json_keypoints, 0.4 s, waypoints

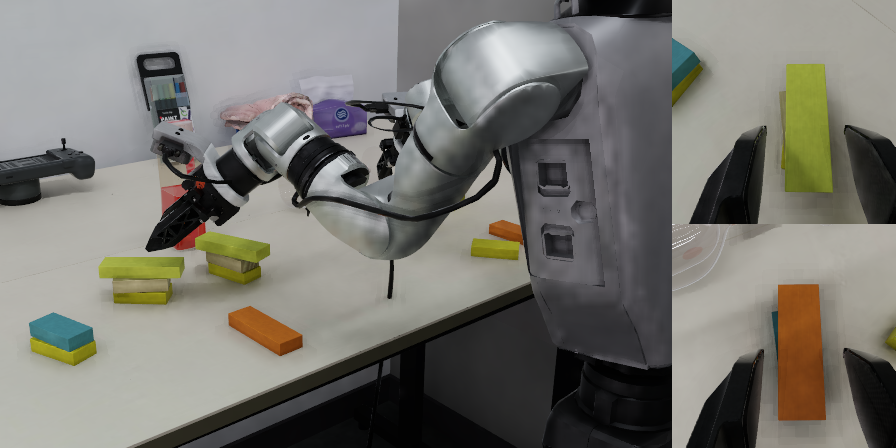R 406 -136 60, 63 -27 -72, -40 -92 0, 39. L 374 252 75, 49 60 -63, 77 -64 -1, 40. Camera -393 630 386, 73 -60 -34, -63 -77 0
{"right": {"points": [330.3, -103.2, 146.5, 418.1, -108.6, 59.6, 394.6, -163.0, 59.4]}, "left": {"points": [315.4, 179.9, 150.5, 397.3, 233.4, 74.8, 351.5, 271.4, 75.5]}}

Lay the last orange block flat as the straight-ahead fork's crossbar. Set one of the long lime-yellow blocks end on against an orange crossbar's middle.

{"right": {"points": [343.6, -109.2, 119.7, 431.9, -113.3, 33.0, 408.2, -169.2, 32.8]}, "left": {"points": [328.1, 192.9, 138.2, 410.6, 245.9, 62.8, 364.1, 284.6, 63.4]}}
